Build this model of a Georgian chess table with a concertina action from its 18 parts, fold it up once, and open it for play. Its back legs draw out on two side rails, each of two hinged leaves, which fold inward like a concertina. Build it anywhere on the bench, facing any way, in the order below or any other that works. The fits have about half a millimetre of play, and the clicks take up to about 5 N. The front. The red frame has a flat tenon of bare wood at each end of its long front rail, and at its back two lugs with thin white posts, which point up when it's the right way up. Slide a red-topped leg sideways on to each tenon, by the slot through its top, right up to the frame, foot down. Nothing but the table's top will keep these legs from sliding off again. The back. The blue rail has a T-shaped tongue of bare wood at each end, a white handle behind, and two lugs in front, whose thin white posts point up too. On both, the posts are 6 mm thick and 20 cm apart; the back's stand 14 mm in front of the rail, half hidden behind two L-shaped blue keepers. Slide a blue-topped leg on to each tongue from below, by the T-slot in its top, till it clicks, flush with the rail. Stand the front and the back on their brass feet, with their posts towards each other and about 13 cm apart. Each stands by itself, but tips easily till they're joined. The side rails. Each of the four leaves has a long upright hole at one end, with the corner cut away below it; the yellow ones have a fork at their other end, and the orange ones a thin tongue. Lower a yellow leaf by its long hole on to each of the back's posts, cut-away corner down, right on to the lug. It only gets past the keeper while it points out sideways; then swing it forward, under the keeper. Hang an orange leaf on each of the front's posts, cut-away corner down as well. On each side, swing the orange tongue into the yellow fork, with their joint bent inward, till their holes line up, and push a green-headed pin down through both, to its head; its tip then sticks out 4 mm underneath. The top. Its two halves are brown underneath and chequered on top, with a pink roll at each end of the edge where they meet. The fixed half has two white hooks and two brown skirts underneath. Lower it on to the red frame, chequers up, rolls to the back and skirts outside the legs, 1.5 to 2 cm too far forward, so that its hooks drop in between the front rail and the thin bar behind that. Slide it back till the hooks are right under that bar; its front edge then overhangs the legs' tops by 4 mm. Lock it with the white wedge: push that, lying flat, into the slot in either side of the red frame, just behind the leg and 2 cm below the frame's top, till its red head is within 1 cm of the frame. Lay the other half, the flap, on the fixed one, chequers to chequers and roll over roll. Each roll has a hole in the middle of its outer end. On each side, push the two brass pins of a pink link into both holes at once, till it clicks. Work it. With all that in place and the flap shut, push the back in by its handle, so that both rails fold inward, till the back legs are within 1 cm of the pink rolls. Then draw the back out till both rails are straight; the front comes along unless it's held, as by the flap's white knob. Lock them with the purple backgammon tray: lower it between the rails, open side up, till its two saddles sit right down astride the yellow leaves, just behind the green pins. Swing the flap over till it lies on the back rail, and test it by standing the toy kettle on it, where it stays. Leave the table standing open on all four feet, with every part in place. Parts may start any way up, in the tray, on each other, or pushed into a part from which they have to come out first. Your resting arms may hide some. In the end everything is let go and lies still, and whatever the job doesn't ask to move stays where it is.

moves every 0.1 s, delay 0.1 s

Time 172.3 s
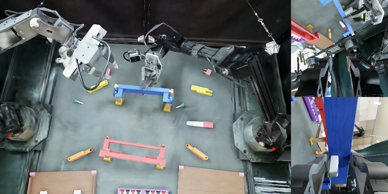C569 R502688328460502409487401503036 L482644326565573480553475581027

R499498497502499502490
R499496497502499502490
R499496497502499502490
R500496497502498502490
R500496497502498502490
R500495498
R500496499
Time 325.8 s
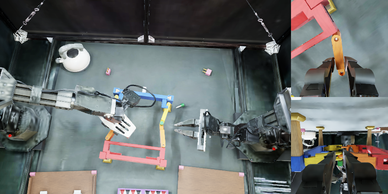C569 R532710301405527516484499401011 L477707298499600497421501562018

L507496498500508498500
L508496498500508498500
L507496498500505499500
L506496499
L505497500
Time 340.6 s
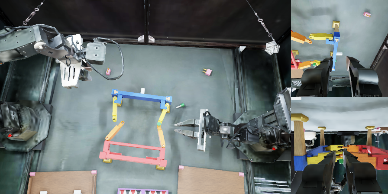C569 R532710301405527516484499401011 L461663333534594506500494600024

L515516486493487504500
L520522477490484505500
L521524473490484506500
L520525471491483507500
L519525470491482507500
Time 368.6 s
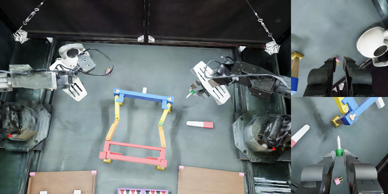C569 R547690331468594513435469569013 L441699343509591540435475572012

R491492505508490506490 L515506527509504493500
R491491504509489506490 L517505526509506492500
R491490504511486506490 L520504528510509490500
R492491503509490505490 L514505522507507493500
R491490504510490505490 L516504519507508493500
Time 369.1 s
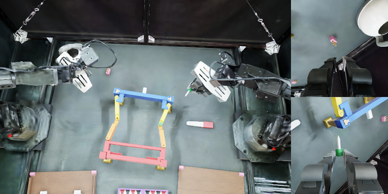C569 R544686332458589519428454552013 L450698355529581551438475574012

R491489504512487506490 L520505518507511491500
R489485505515485507490 L523505516507515490500
R489485505516485508490 L523505514506517489500
R486484504516485507490 L522505507505518490500
R485485503516486507490 L521505503504519490500
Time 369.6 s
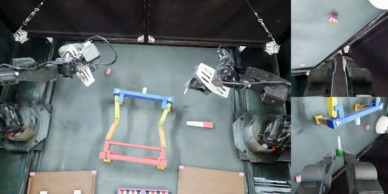C569 R541681333446580526424440526013 L461696363552568552448477582012

R481485501516485507490 L518504500504519490500
R478485500516485508490 L516502499505518489500
R468488497514486508490 L513500496505517489500
R460491494513486509490 L511498494504515489500
R465495494509489506490 L507501494501511492500
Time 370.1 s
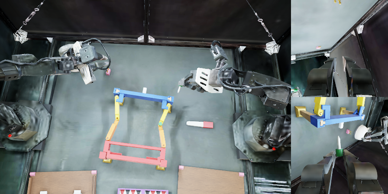C569 R532676332432567529429430495013 L469693363576552540469475592012

R463494493509490507490 L505502491501511494500
R459494493510490508490 L504503488500512493500
R458492492510490508490 L503503488500512493500
R457493489510490508490 L501504484498512493500
R456492488511490509490 L500503481498513493500
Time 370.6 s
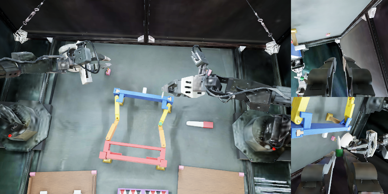C569 R518677327423558526437427475013 L472690359588540527483475595012

R458492487511490509490 L500504480497513494500
R459493484511490510490 L498504478496513494500
R458493482512490511490 L496503476495513494500
R460493481512490510490 L495503476494513494500
R462494479511491510490 L493504476493513494500
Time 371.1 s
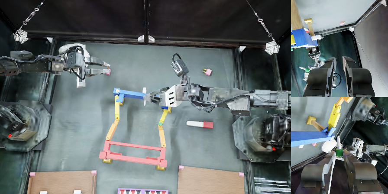C569 R502678320414547520450426455013 L471688351595531507500476597012

R463494477510492511490 L492503474492513494500
R465495477509492511490 L491502475492512495500
R466495475510492512490 L488500470491514494500
R466497474512492512490 L485498467490516493500
R474495481510495509490 L488500475491511495500
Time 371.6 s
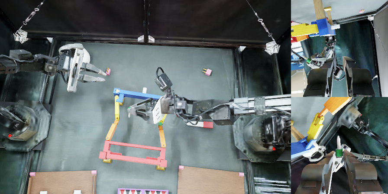C569 R489680309407534514465429439013 L468685340596521485519482597012

R484492491505498506490 L485498474489512495500
R491490500502500504490 L482495468488514494500
R493489503501501504490 L477493465485516492500
R493489503501501504490 L477492465484517491500
R494491502501500503490 L491505472485514491500
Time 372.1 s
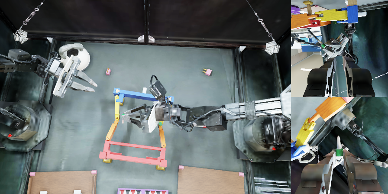C569 R485681305405529513470431434013 L460682328592509462539492592012

R494490502501500503490 L505518480487510491500
R496492502 L515531485490506494500
R497494502 L519535487493502497500
R499498502 L521537491495500499500
R500500502 L515526494496500500500
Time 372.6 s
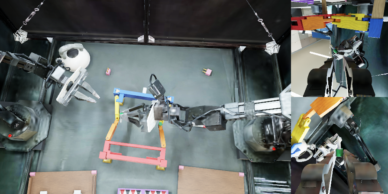C569 R483678305404526513472431433013 L463691321587495451549498587012

L512527493498499501500
L511532491
L512538487499499502500
L508528489498500502500
L509526487499499503500
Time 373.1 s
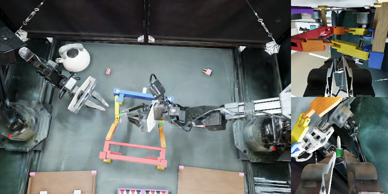C569 R483678305404526513472431433013 L469704317587496451549499587012

L511525486499499503500
L512526483499500503500
L509521485
L509512489
L510505491
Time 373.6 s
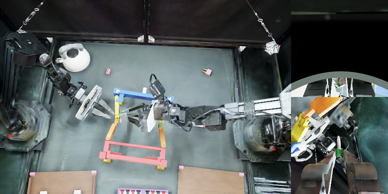C569 R483678305404526513472431433013 L474713312587499451549499587012

L510501491
L508501492
L504501494
L504501495
L504501494
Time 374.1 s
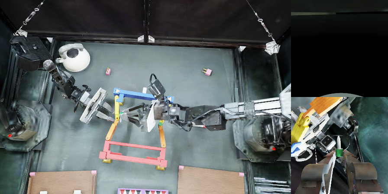C569 R483678305404526513472431433013 L478714310587498451549499587012

L505501493
L505501493
L503501496
L501501497
hold
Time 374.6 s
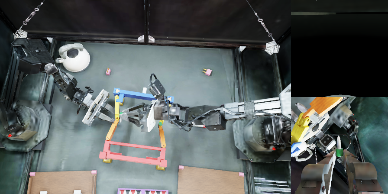C569 R483678306404526513472431433013 L480714308587499451549499587012

L499500498
L499500498
L498500498
L498501498
L498501498
L498500498
L498500498
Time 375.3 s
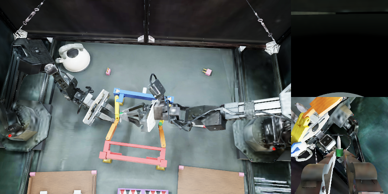C569 R483678306404526513472431433013 L480714308587498451549500587012

hold
hold
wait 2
R497503501507498499490 L500499500501501501500
R495507501515496498490 L499497500
R493510503520495498490 L499496501
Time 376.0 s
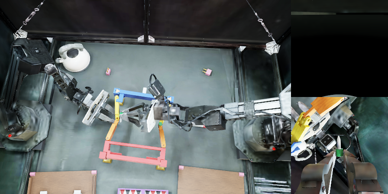C569 R483679306404527513472435430013 L480714308587499451549500587012

R491510503521495498490 L499495502500501500500
R490508504522495499490 L499496502
R490508504522495499490 L499497503
R490507504521495499490 L500498504
R490507504521495499490 L500499504
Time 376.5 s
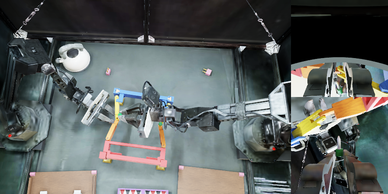C569 R481685307405527514477463410013 L479713307586499449551501586012

R490507505521495499490 L500499504
R490507505522495499490 L500499504
R490507504519496499490 L500498504
R492506504514497499490 L501499501
R493503502509498500490 L501500501
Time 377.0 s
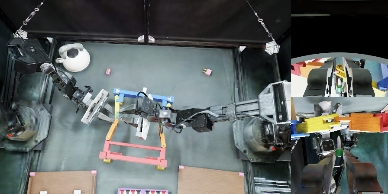C569 R479690308405527515483494402012 L479712308587499450550501587012

R495502502505499501490
R495502501
R496504501
R497505501
R497501500
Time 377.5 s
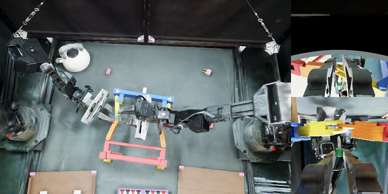C569 R478693308405527515484500401012 L479712308587499450550501587012

R498500500
R498499500
R498499500
hold
R498499500
R498498500
R498498500
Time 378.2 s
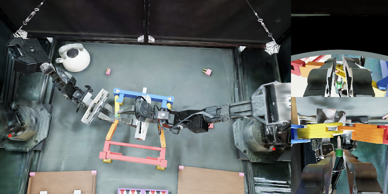C569 R477694309405526515484501401012 L479712308587499450550501587012

R498498500
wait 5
R501502500
R501504501
R501505501
R501507501
